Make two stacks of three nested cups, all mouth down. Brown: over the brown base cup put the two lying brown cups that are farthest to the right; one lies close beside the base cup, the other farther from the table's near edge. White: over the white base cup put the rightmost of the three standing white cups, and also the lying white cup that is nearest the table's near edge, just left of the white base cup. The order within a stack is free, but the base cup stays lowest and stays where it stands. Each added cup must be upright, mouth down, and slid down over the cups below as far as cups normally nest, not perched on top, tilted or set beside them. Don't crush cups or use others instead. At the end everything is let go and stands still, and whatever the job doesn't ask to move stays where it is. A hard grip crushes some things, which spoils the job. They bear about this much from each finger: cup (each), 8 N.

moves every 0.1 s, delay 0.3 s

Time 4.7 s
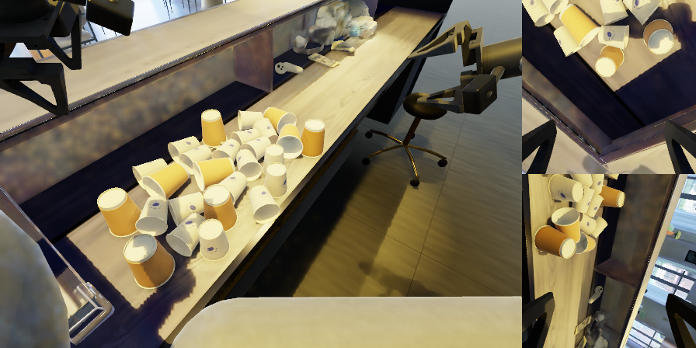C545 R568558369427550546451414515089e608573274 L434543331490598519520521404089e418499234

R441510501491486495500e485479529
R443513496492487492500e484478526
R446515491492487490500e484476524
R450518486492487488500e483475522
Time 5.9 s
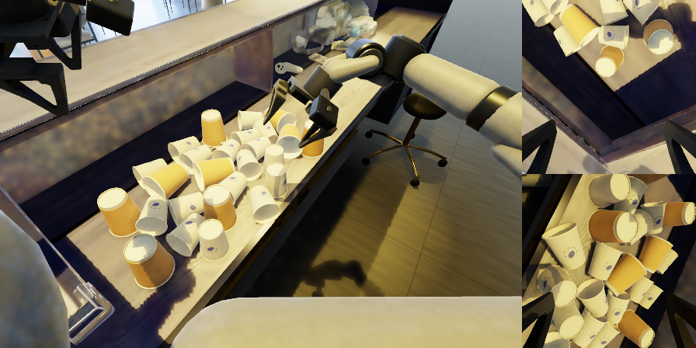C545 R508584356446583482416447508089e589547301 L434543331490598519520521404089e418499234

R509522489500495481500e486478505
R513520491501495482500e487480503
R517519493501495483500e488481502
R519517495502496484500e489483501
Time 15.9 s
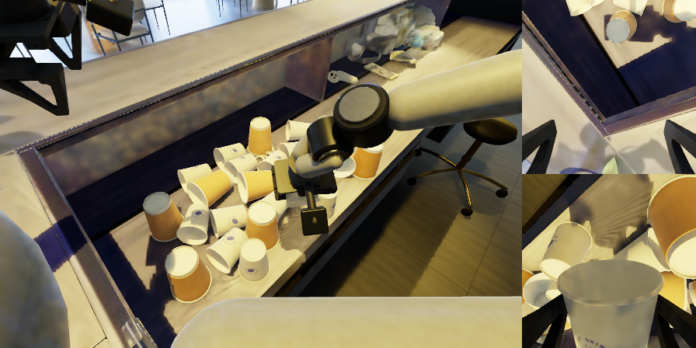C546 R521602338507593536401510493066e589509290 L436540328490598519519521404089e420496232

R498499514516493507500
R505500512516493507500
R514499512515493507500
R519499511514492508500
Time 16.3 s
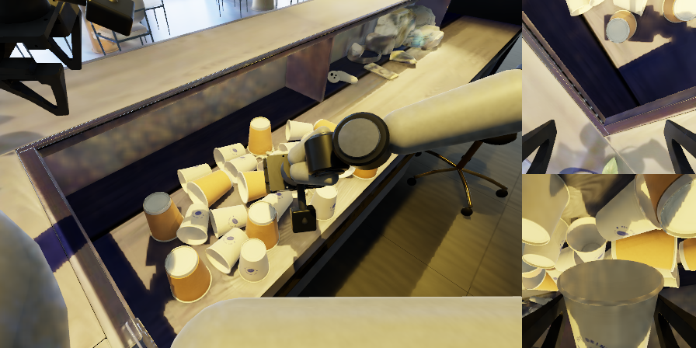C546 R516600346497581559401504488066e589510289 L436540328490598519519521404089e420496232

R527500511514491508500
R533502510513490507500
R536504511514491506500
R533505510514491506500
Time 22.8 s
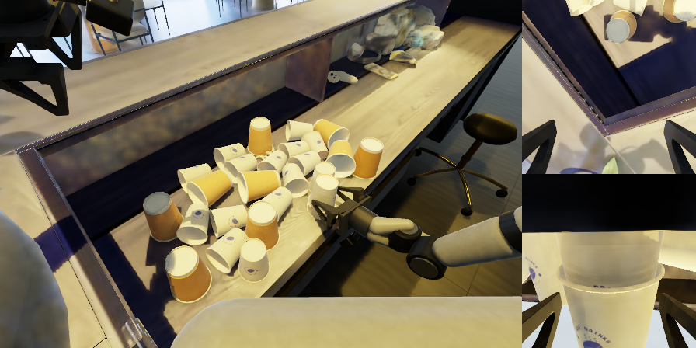C546 R541625355441517579419496441078e598548287 L436540328490598519519521404089e420496232

R500488501495501498510
R500479504493502497506
R501474506493503497500
R500471505491503496500
R500470505489504496500
R499464508487504495500
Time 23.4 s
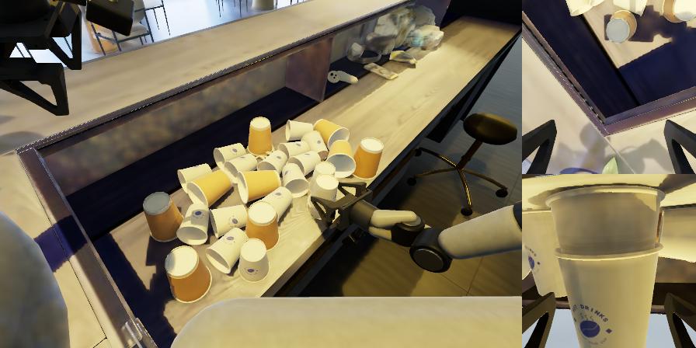C546 R540621355444525579418493443087e600540287 L436540328490598519519521404089e420496232

R498463509485504494500
R497461512485504495500e502460485
R496461515486504495500e499466487
R496466515485505495500
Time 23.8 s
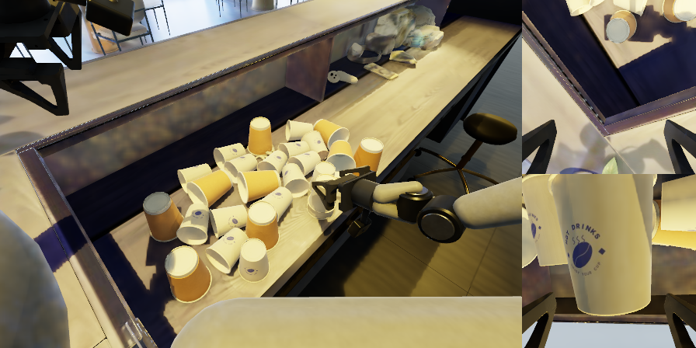C546 R541611357451545575414489451087e601524283 L436540328490598519519521404089e420496232

R496472514484505494500
R497476515485506494500
R499480516485506493500
R503487515485507493500
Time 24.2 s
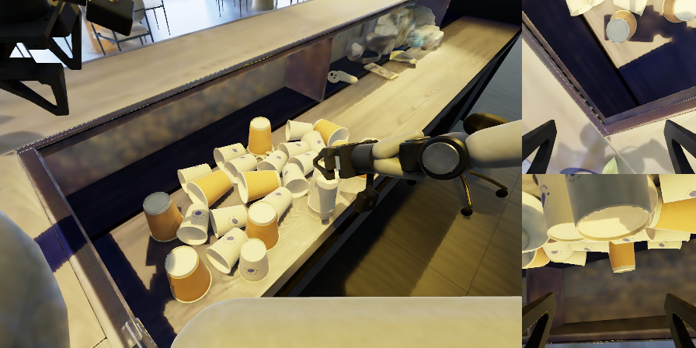C546 R540599361461565565409484461087e600510279 L436540328490598519519521404089e420496232

R503490515486508494500
R504497512485509494500
R505501511485509493500
R503505510486509493500
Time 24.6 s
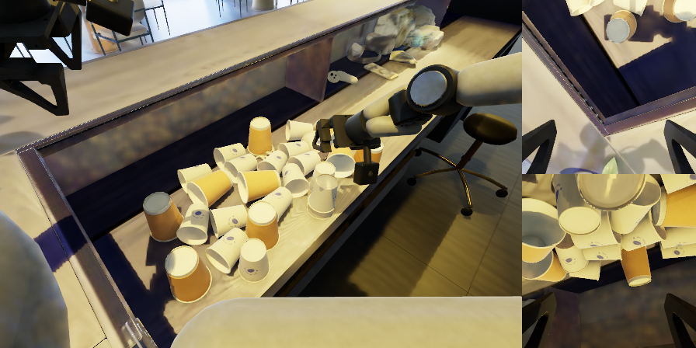C546 R541593367474582551404485475087e594505283 L436540328490598519519521404089e420496232

R501508508486509494500
R500514504485508495500
R499513503487507496500
R498511501490505496500
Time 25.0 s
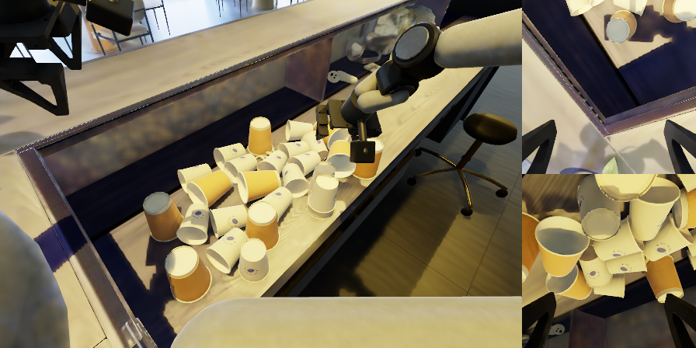C546 R545593372489593535401491492087e587506289 L436540328490598519519521404089e420496232

R497509500493503497500
R497508501494503498500
R498508500494503498500
R497508500494503498500
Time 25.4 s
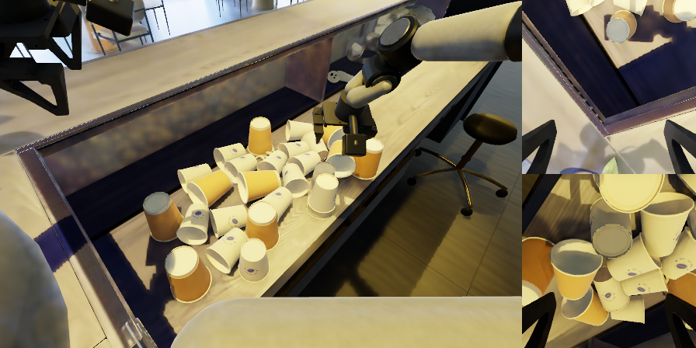C546 R546598373498598520400497504087e580511296 L436540328490598519519521404089e420496232

R497508500494503498500
R497504500496502499500
R497502499
R497500499
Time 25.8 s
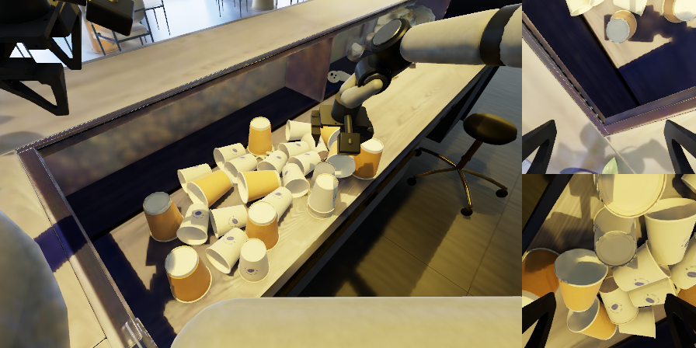C546 R546601374502599513400501509087e576514299 L436540328490598519519521404089e420496232

hold
hold
hold
R498505500499505501483
R497511500498512501483
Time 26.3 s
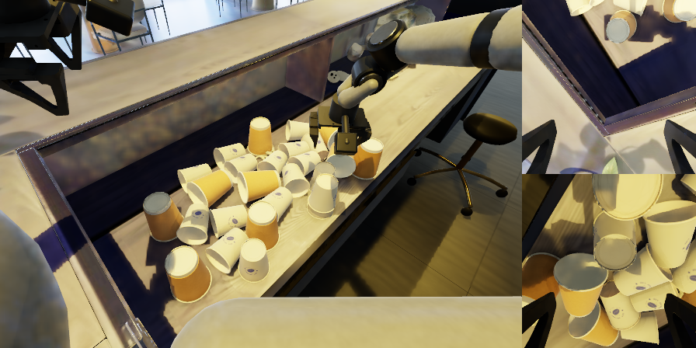C546 R546602374503599510401502511087e574515300 L436540328490598519519521404089e420496232

R499522502497516501492
R500529501496516500500
R501535499497512500500
R499533499498507500500
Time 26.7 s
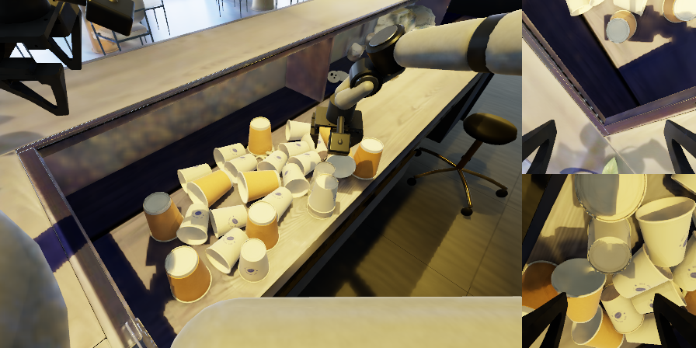C546 R544604374502600508402500521068e574517301 L436540328490598519519521404089e420496232

R500528500499505500500
R500522501499505500500
R500511502
R501509503
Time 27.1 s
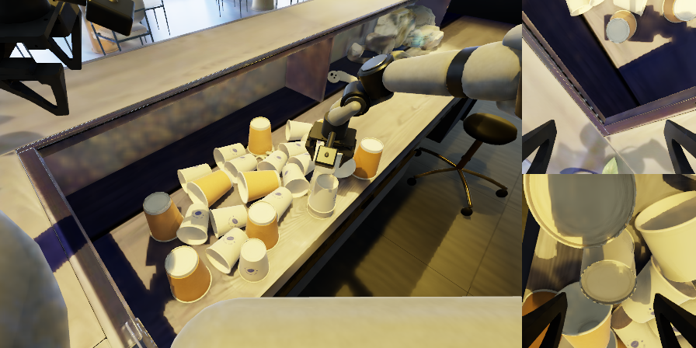C546 R544617374502600503407500536069e573524303 L436540328490598519519521404089e420496232

R502509503
R502511502
R501510502
R500508503
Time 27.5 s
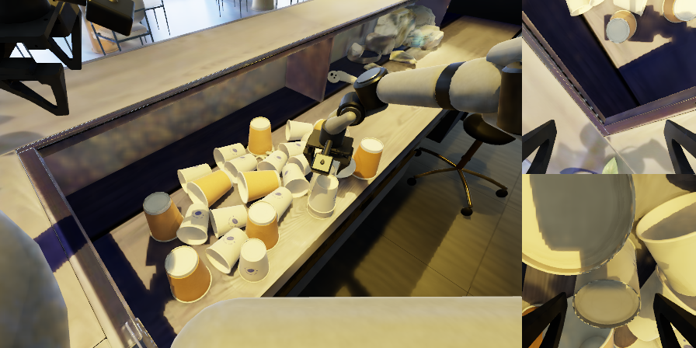C546 R544622374502600502408501539069e571528304 L436540328490598519519521404089e420496232

R500507503
R500507502
R500507501
R501504502
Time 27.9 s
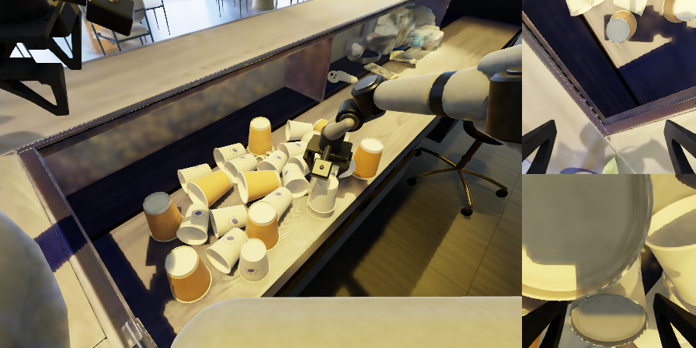C546 R544626374502600502408501539069e571530305 L436540328490598519519521404089e420496232

R501501503
R501499503
R501499502
R501499502
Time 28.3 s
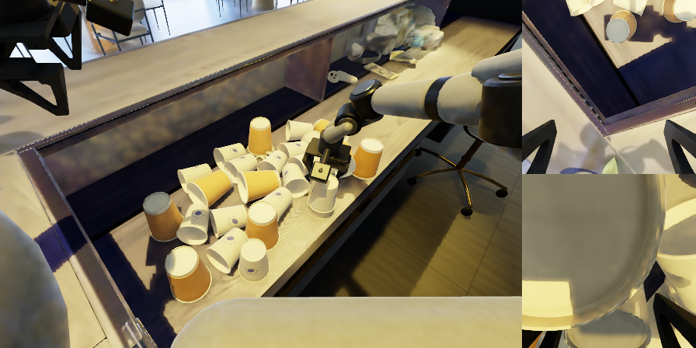C546 R544628374502600502408501539069e570532305 L436540328490598519519521404089e420496232

hold
hold
R500499501501501500495
R500500501501501500495
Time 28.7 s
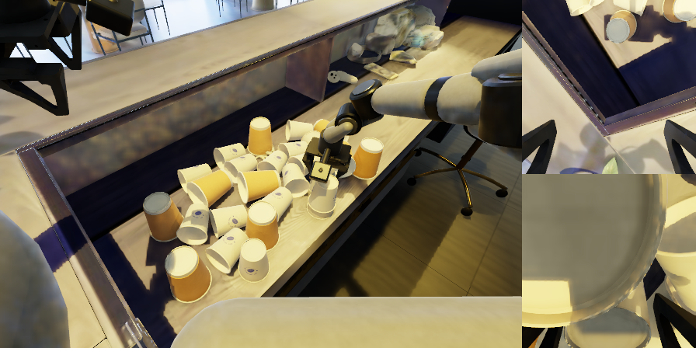C546 R544628374502600502408501539069e570532305 L436540328490598519519521404089e420496232

R500500499500500500495
R500500499499500500495
R500500499499500500495
R500500499500500500495
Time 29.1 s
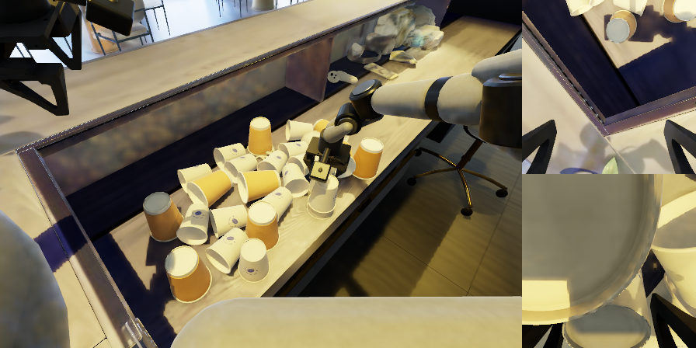C546 R544628375502600504408500540064e570532305 L436540328490598519519521404089e420496232

hold
hold
hold
hold
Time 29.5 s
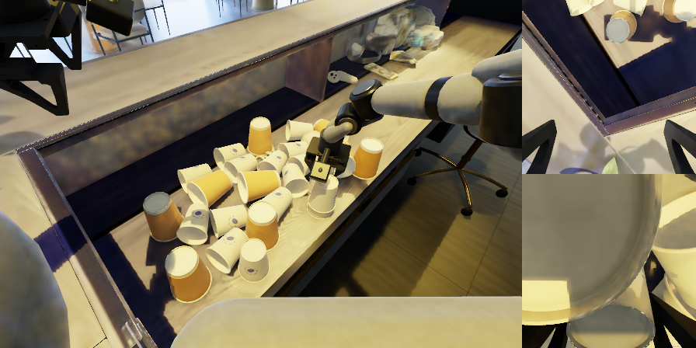C546 R544628375502600503408500540058e570531305 L436540328490598519519521404089e420496232

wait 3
R502485501500505500495
R504471502499511499509
R506456506500516498500
R506451506501518498500
R502455503501518499500
R500459502500518499500
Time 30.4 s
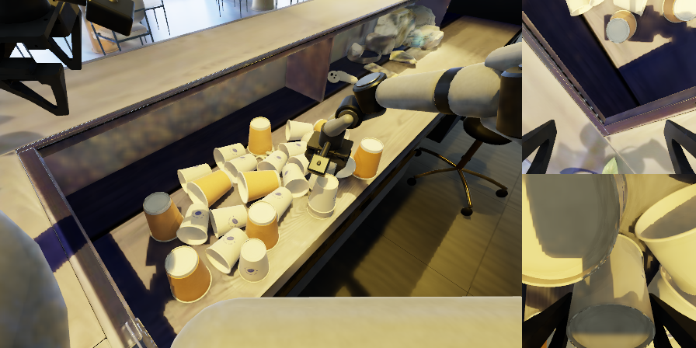C546 R544621374503600502413501549058e573527304 L436540328490598519519521404089e420496232

R497466497499518499500
R495470494500518499500
R495475485500518499500
R496477480500519499500
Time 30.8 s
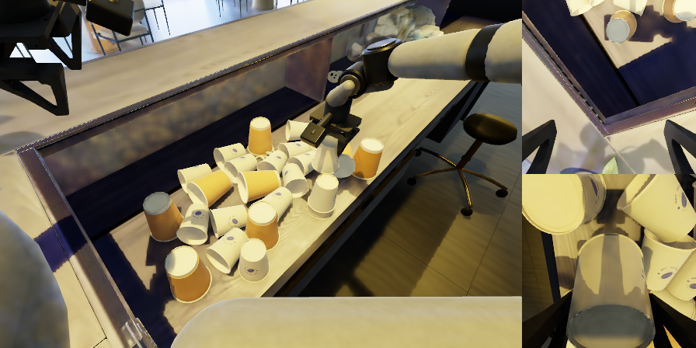C546 R544604375504600501429502570058e576516300 L436540328490598519519521404089e420496232

R497479474500518499500
R498481473500517500500
R500488483501511500500
R501495487501511500500
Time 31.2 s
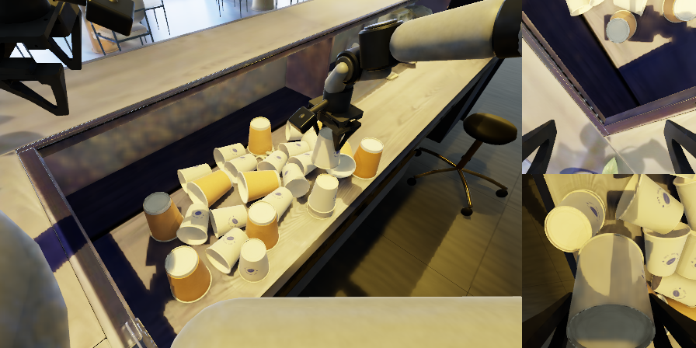C546 R541594368505600499450503586058e578507295 L436540328490598519519521404089e420496232

R500500483500513500500
R498501482500511500500
R499503491501508500500
R501506496501506500500
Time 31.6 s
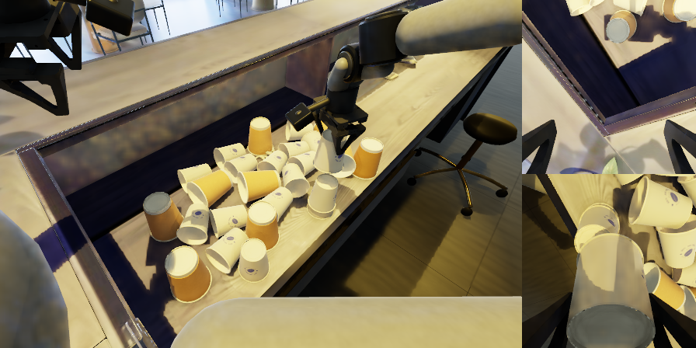C546 R541591360505600499467503594058e581502290 L436540328490598519519521404089e420496232

R501509497500505500500
R499509496500504501500
R499510496499504501500
R499510495499504500500
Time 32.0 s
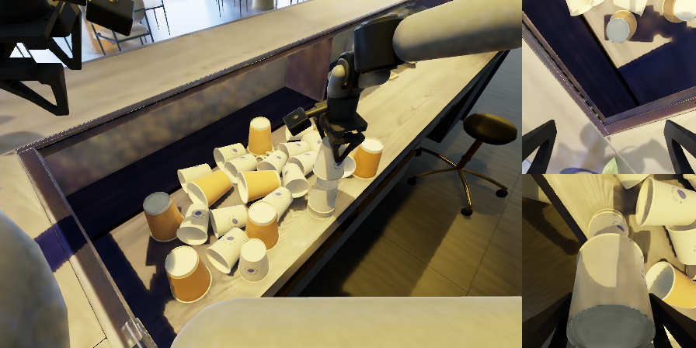C546 R541592356505600499477502597058e581501289 L436540328490598519519521404089e420496232

R500510497500504500500
R498508497
R498506497
R499503498
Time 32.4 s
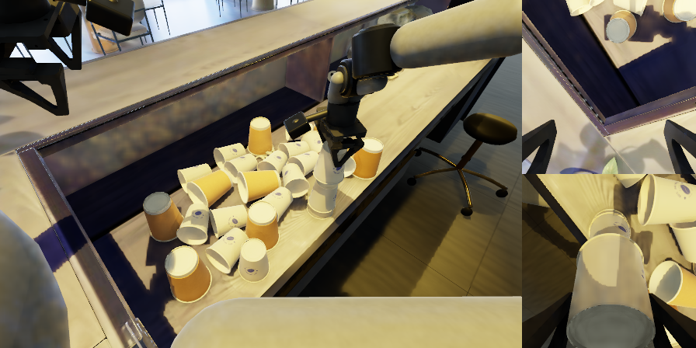C546 R541594355505600500482501598058e581502290 L436540328490598519519521404089e420496232

R499503498
R499503498
R499502499
hold
hold
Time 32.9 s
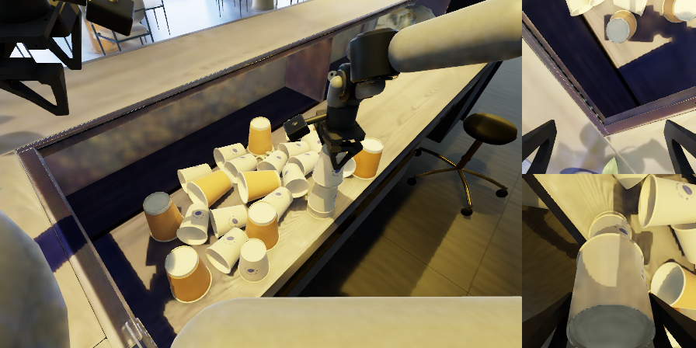C546 R541596355505600499483501599058e581502290 L436540328490598519519521404089e420496232

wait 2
R502502501
R504504502
R503506502
R503506503
R503505503
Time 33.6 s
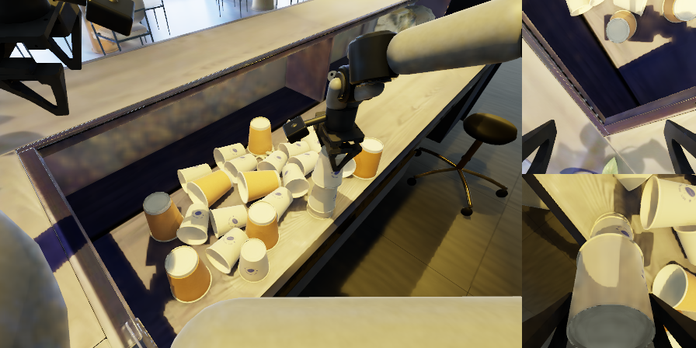C546 R540596354504600499483502599058e581503291 L436540328490598519519521404089e420496232

R502505502
R502505503
R502505503
R502505503
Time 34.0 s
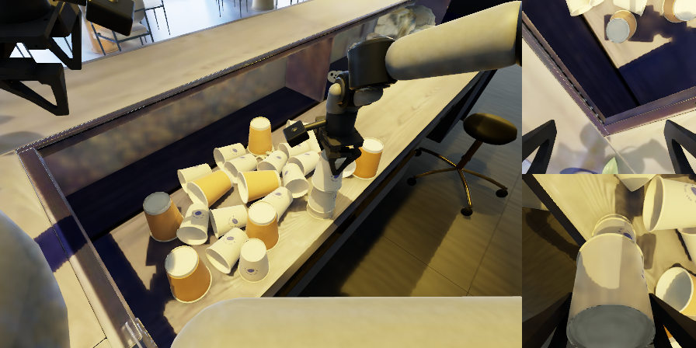C546 R541599354504600498484503599058e582504291 L436540328490598519519521404089e420496232

R502507502
R502512501
R502516500
R503520498
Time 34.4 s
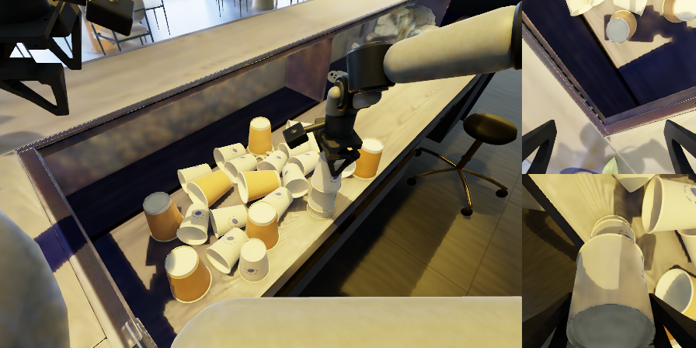C546 R540600355504600499484502599058e581505292 L436540328490598519519521404089e420496232

R503518499
R503510504
R502504504
R503504504
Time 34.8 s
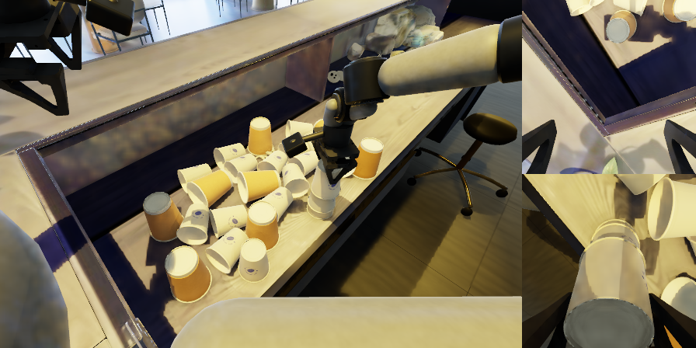C546 R540606354503600497484503599059e581508294 L436540328490598519519521404089e420496232

R503506504
R503508503
R503508503
R503507503
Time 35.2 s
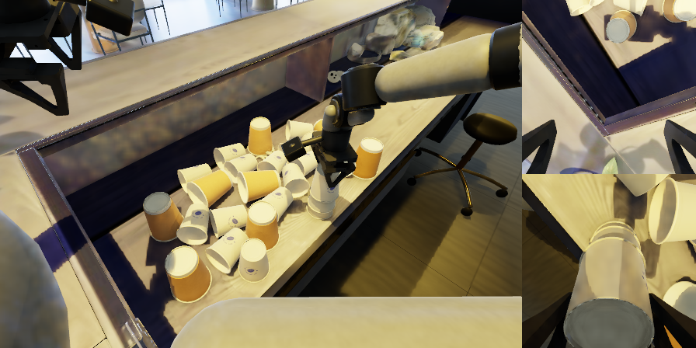C546 R540609354503600498484503599059e581510295 L436540328490598519519521404089e420496232

R503503504
R503501503
R503499504
R504499504
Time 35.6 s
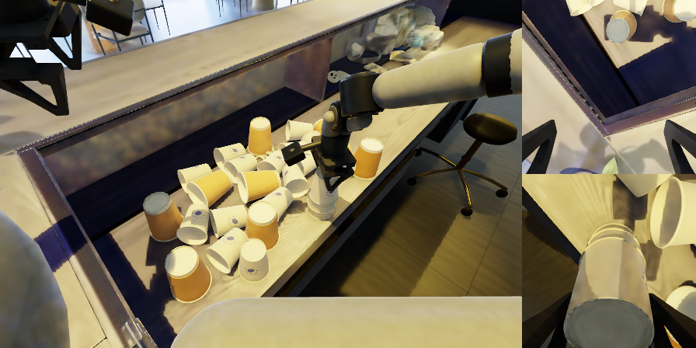C546 R540612354503600497484503599059e581512296 L436540328490598519519521404089e420496232

R503499504
R503499503
R502499502
R502500501
hold
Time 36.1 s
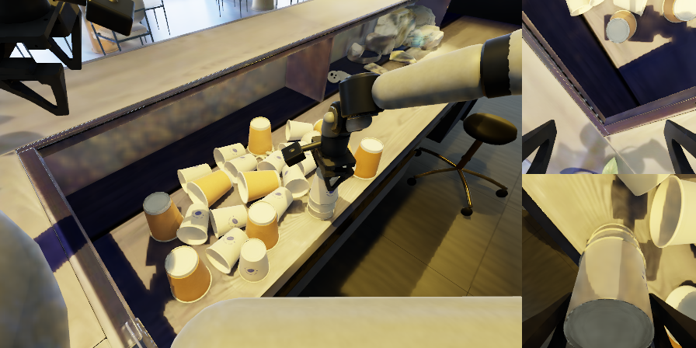C546 R540612354504600498483503599059e581512296 L436540328490598519519521404089e420496232

hold
R501500501500500500514
R501500501500500500511
R500500500500500500506
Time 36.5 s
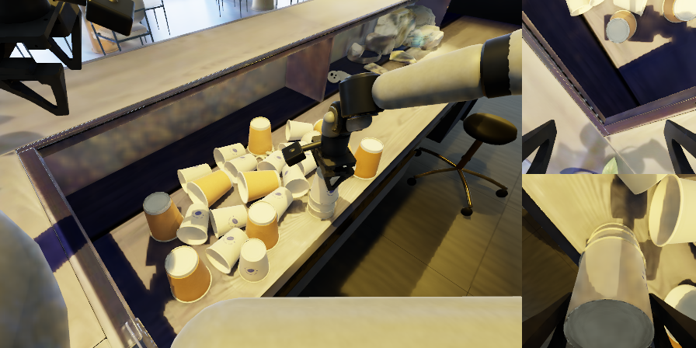C546 R541612354504600498483502599059e581512296 L436540328490598519519521404089e420496232

hold
hold
hold
R498495499500502500519
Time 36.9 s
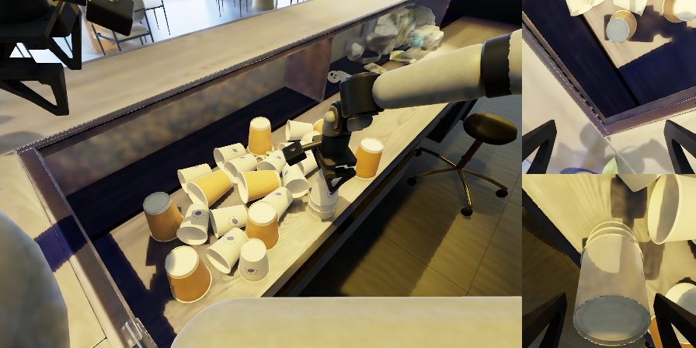C546 R541612355504600499484502599069e581512296 L436540328490598519519521404089e420496232

R498490499500505501519
R497483499500507502510
R496478500500509503500
R498473502501511503500
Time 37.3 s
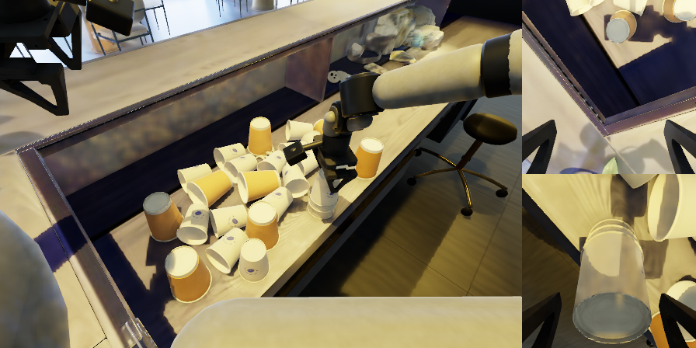C546 R542612355505600498485502599082e581512295 L436540328490598519519521404089e420496232

R499474501501512503500
R502475501501514504500
R505475502501516504500
R510477502501517504500
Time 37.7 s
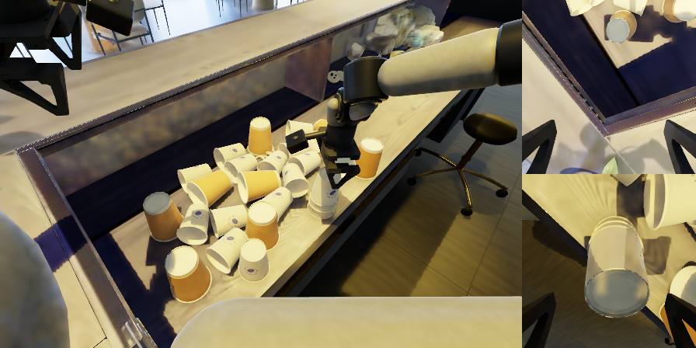C546 R542605354502600497499503600087e583509294 L436540328490598519519521404089e420496232

R512479502501518504500
R515483502500518504500
R517487502500518504500
R516491505500518504500
